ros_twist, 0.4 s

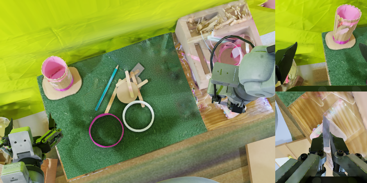R 313 -294 63, 1 0 -100, 85 -53 1, 10. L 429 212 158, 83 -11 -55, -14 -99 -1, 92. Camera 171 21 1087, 24 -8 -97, -33 -95 0

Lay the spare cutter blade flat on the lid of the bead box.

right_twist: {linear: {x: -0.008, y: -0.032, z: 0.001}, angular: {x: 0.00, y: 0.00, z: 0.00}}
right_gripper: {position: 0.000}
left_twist: {linear: {x: 0.000, y: 0.000, z: 0.000}, angular: {x: 0.00, y: 0.00, z: 0.00}}
left_gripper: {position: 0.092}
